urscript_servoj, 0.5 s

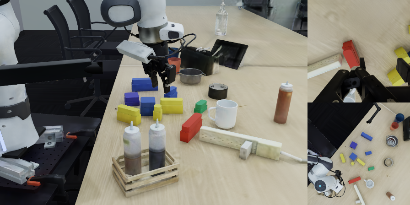R joints 20 -7 0 -151 18 154 -44, 174 -431 196, 17 -11 -98, 66 75 4, 55. Camera -750 -542 554, 90 13 -40, 15 -99 0
servoj([0.3540, -0.1154, 0.0052, -2.6338, 0.3067, 2.6797, -0.7728])
rq_move(96)

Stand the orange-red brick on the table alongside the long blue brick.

servoj([0.3498, 0.1893, 0.0115, -2.4198, 0.5681, 2.7740, -1.2598])
rq_move(117)
